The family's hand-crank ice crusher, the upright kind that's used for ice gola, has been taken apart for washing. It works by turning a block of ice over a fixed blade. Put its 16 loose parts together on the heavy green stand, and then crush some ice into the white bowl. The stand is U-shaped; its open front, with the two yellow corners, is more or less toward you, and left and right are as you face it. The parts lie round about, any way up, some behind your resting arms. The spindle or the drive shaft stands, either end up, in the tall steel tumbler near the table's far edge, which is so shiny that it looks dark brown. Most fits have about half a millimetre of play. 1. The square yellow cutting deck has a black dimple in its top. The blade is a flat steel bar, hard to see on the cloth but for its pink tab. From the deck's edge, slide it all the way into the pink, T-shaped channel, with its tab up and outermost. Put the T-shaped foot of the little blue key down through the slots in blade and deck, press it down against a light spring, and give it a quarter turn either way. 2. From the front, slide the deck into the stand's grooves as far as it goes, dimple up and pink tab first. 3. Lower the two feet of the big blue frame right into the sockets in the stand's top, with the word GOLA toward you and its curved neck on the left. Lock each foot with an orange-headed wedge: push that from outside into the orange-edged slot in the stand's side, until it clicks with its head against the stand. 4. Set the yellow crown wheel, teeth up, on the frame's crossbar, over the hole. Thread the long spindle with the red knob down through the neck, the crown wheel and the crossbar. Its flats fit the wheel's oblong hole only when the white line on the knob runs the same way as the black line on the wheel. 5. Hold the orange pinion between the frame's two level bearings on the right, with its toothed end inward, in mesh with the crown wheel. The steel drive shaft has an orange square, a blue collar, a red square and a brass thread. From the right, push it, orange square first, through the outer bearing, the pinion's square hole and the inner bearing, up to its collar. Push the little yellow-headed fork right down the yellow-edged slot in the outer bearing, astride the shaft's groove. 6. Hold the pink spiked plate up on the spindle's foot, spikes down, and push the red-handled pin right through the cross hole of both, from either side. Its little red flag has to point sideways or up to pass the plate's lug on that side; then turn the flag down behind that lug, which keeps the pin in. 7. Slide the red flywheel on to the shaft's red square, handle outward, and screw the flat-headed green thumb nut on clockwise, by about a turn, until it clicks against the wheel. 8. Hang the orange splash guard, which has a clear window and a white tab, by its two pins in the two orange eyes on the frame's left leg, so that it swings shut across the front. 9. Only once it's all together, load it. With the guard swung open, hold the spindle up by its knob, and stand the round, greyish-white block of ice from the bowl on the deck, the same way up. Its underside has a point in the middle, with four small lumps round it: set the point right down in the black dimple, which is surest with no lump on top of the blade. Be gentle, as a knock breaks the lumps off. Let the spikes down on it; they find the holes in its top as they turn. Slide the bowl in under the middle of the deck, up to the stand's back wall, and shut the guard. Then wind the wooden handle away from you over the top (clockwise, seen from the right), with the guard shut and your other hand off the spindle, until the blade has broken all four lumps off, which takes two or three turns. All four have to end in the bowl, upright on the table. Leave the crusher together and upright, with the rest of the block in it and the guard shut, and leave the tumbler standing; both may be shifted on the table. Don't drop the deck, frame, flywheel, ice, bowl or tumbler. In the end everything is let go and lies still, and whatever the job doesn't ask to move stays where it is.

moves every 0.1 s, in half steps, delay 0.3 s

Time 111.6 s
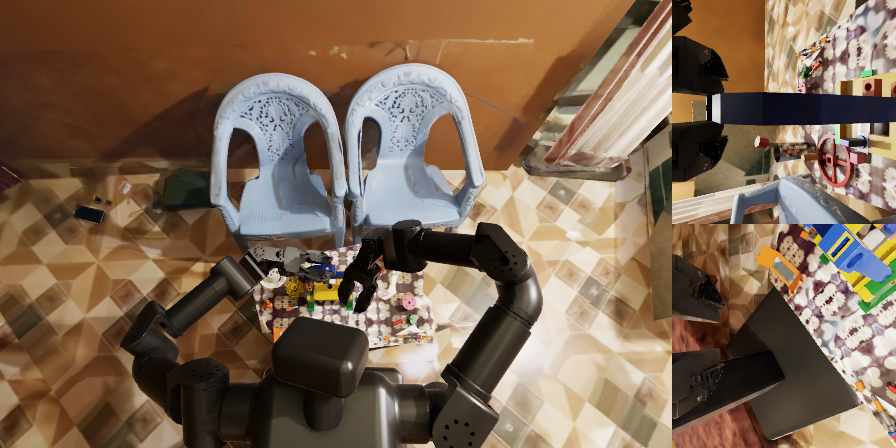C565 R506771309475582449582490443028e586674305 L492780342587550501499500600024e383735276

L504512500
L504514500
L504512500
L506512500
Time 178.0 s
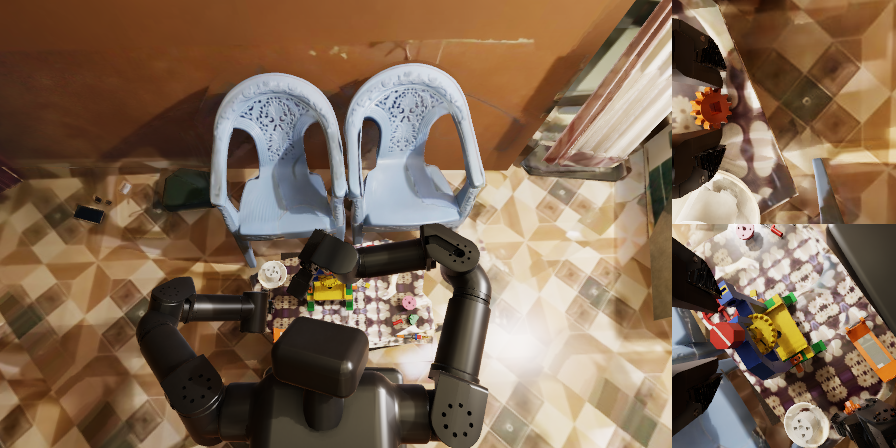C565 R488771340507599513413500550046e564690315 L427850328490597522507478597042e389724294

L503502497
L505502498
L505502498
L505502498
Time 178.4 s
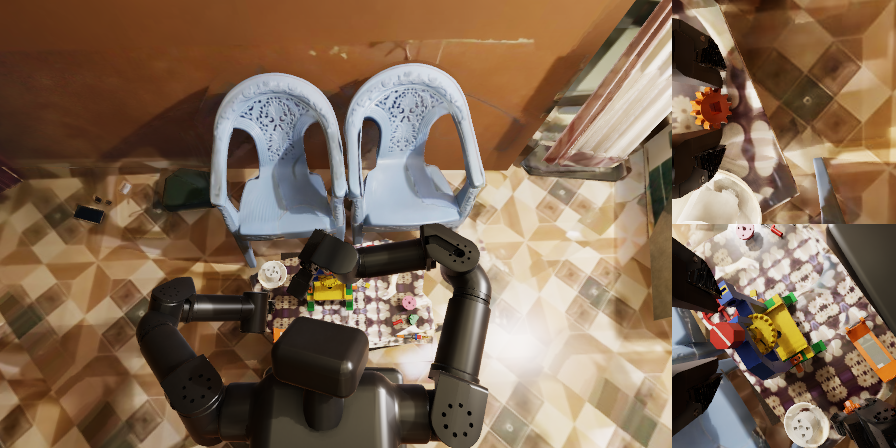C565 R488771340507599513413500550046e564690315 L427850328490597522507478597042e389725294

L505502498
L504502500
L504502500
R522500479500508500500 L505488498
R545500458499516502500 L505476498
R554508449498518504500 L502464501
R552516452498518506500 L494460504
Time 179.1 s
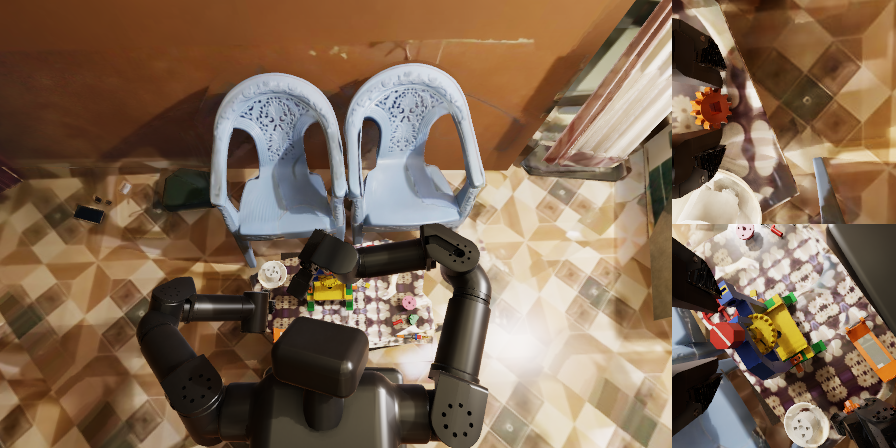C565 R489771339507599513415499552046e566690315 L427850328490597522507478597042e389724294

R564536450496522505500 L497468503
R576554451496526505500 L498476504
R588572450495530507500 L497486503
R592582449495532507500 L497494503
